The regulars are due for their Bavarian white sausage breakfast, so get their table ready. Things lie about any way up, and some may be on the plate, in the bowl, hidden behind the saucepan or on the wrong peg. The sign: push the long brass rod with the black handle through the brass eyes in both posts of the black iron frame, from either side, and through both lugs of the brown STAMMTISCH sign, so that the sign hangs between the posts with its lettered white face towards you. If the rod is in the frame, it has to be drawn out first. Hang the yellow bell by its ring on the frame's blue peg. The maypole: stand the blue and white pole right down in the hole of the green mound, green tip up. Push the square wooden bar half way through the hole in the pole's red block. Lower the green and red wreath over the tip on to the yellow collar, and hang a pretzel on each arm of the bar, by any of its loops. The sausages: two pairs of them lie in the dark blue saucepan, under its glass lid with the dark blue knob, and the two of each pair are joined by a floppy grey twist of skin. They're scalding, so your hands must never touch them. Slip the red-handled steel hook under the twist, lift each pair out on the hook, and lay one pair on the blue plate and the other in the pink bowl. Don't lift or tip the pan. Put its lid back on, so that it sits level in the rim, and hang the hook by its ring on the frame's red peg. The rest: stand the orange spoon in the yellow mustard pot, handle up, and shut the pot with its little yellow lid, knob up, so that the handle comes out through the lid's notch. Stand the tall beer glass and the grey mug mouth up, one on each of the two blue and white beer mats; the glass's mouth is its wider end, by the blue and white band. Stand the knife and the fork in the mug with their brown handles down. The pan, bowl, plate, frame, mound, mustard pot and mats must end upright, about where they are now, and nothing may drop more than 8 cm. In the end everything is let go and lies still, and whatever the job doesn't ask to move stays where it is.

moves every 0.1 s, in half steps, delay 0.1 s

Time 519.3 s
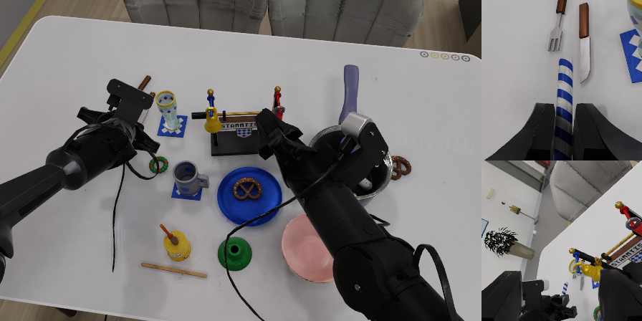C560 R512601323463524590554584500050 L438653359479573566584547474011

L553472462492542525490
L553474462492542525490
L555476464492544525490
L557476463494544525490
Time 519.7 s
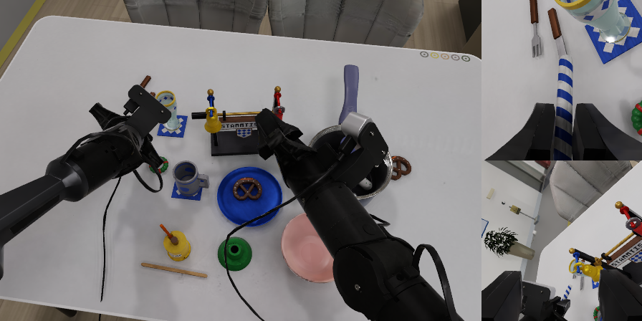C560 R512601323463524590554584500050 L445649353482574565568557454011

L558476465494544525490
L560478465494542525490
L559478463494542525490
L559480463494542525490
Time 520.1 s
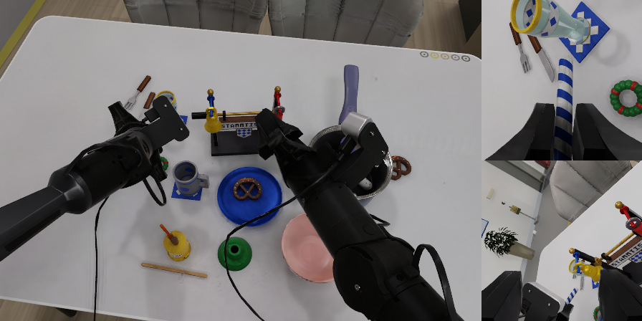C560 R512601323463524590554584500050 L452646348486575565545563437011

L562478465496544525490
L562480465496544525490
L562480465496542525490
L560480465496542525490
